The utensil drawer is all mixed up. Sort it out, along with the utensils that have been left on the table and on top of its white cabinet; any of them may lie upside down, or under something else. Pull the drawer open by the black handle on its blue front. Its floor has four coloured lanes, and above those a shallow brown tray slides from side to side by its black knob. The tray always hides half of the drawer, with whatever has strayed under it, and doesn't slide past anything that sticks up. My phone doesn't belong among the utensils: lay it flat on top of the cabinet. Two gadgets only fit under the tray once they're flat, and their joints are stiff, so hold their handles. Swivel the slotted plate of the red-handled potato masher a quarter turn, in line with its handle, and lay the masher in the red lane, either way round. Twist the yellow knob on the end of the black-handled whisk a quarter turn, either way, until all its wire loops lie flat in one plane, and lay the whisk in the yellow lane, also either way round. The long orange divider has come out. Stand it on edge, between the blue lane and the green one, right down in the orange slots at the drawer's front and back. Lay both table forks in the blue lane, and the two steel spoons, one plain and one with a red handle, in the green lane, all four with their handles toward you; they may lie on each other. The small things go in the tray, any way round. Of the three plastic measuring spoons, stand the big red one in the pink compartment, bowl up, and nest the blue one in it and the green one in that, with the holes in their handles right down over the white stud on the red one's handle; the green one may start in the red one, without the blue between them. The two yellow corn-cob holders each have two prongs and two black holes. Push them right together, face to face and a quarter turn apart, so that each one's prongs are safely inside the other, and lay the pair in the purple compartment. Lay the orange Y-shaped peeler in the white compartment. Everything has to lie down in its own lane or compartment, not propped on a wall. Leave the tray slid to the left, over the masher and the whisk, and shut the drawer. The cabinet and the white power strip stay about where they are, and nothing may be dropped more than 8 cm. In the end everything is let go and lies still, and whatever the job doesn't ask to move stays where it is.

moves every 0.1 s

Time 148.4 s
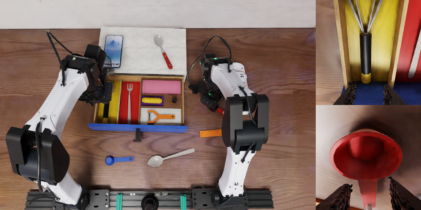C572 R562714319527594479563499577038 L449691317500600499600500498027

R499501499
R499501500
hold
R500500500500500501462 L505483481504517498511
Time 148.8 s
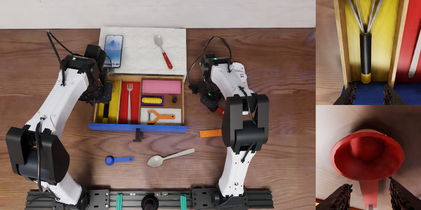C572 R562715319527594479564499577038 L449691317500600499600500498027

R500500500500500501462 L511465462509533497511
R500495502501499500486 L516466440509549495506
R500491504503499500486 L520476430508558495500
R500483509506500501486 L520502424504564496500
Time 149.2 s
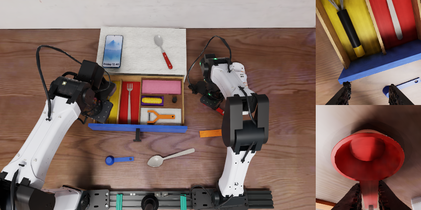C572 R562715319527594479564499577015 L454681298505600508589499455037

R499475513508500501490 L521519424502567497500
R495464516510504501490 L519530427502566496500
R491454521513509502490 L518535429502564496500
R480442521515522503490 L515540441501555497500
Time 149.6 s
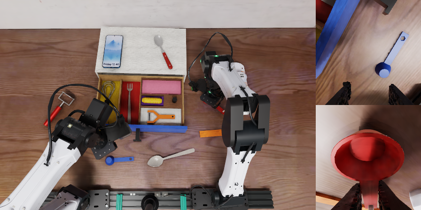C572 R561712320526594479567499575015 L459688277511599505550499413037

R470436518516532503490 L514542454500546497500
R460438517518545504490 L510535471500532497500
R454443517520555504490 L507526481500522497500
R451452518519563505490 L505514490500513497500
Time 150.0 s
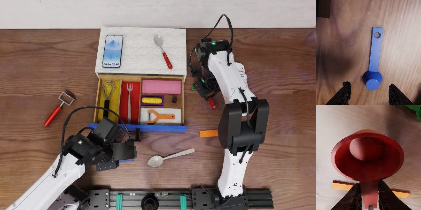C572 R549696324515597480592493539015 L462699267515599502514500401037

R449458518517567506490 L503508492499508498500
R448466519513569508490 L502505493499505499500
R447472518510570510490 L502505493499504499500
R447479518504570511490 L502505493499503499500
